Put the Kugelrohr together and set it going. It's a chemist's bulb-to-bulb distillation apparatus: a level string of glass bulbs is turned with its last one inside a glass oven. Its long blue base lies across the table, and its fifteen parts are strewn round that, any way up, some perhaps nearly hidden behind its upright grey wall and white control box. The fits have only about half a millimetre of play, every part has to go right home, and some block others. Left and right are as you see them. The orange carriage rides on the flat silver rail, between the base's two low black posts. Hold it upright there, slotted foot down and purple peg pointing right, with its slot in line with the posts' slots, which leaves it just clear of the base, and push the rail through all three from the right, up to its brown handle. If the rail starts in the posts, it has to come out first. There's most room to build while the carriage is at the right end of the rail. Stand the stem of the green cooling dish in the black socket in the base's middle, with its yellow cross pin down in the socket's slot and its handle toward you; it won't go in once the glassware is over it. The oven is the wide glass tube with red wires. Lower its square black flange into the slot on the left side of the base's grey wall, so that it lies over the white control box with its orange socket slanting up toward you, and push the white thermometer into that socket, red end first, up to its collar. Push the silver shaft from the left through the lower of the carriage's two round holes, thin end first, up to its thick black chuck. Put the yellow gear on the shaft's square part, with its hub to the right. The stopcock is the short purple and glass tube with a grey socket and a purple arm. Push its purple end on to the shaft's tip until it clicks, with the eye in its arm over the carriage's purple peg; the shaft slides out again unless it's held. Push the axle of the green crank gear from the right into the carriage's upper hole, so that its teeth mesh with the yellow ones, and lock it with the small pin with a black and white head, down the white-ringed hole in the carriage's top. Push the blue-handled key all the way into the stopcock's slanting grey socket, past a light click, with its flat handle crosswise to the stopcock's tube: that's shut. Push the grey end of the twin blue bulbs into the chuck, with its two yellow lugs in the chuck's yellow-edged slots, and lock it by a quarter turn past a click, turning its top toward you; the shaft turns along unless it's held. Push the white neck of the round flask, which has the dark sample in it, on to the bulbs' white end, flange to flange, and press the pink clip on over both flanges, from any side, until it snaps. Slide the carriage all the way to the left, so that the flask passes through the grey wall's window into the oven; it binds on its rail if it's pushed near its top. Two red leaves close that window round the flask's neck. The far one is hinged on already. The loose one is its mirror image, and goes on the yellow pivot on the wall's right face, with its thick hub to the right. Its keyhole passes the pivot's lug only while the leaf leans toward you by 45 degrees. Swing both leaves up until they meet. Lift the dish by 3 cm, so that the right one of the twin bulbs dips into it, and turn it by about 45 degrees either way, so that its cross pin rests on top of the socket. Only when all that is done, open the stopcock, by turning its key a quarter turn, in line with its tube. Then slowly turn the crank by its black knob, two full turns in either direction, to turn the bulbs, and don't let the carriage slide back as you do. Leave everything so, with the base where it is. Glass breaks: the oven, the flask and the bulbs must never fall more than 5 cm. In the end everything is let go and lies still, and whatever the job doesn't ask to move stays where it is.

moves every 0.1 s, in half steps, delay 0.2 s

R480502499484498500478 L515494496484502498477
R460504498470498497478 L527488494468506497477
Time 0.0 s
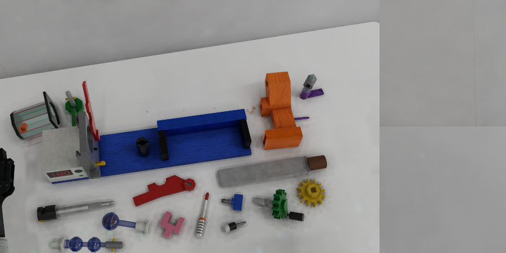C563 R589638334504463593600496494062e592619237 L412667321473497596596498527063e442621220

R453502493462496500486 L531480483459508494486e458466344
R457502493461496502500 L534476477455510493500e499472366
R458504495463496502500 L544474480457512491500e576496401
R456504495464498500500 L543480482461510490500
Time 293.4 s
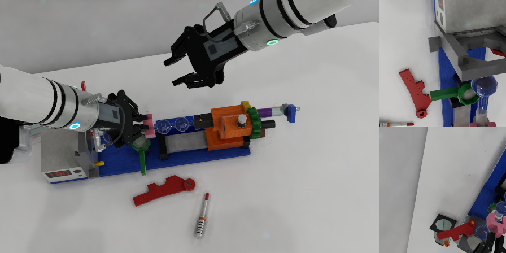C563 R494633339433574509539545419025e578547294 L482662332548583529486475596010e442604258

L496510501
L496514501
L494514499
L494514499
L494516499
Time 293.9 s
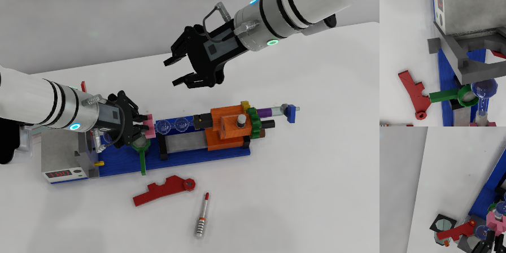C563 R494633339433574509539545419025e578547294 L482663333548583529486475596010e442604258

L494518501
L494518501
L494516501
L494516501
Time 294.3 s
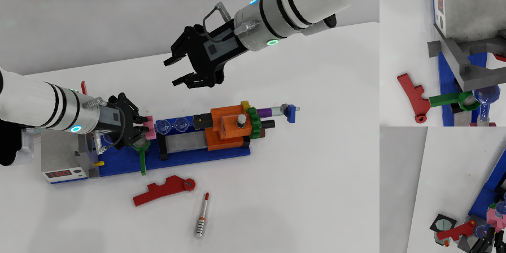C563 R494633339433574509539545419025e578547294 L482666333548583529486475596010e442604258

L494512499e491494503
L494508499e490494500
L492508499
L494508497
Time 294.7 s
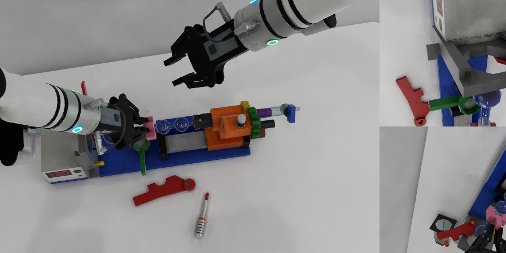C563 R494633339433574509539545419025e578547294 L482667333548583529487474596010e442604258

L494508497
L494508497
L494508497
L494508497
L498504500
L500502502502500502490
L500502500502500502514
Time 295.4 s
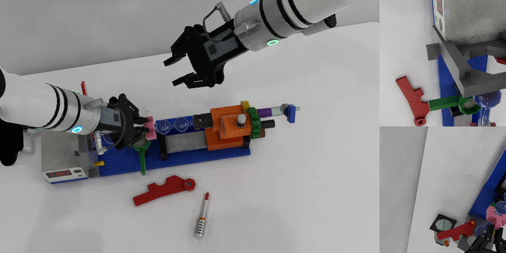C563 R494633339433574509539545419025e578547294 L482667333548583529486474596010e441604258

L498504500500500500508
L500504500500500500505
L504498499
L504498501
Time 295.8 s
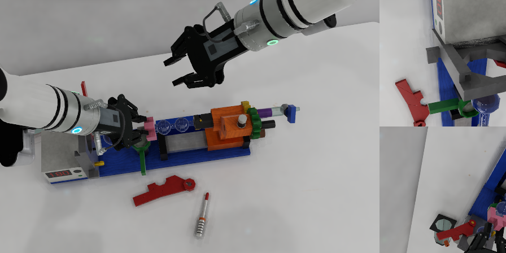C563 R494633339433574509539545419025e578547294 L481668334547583529486474596018e442604258

hold
L488472488
L471442481
L454454487495486491540
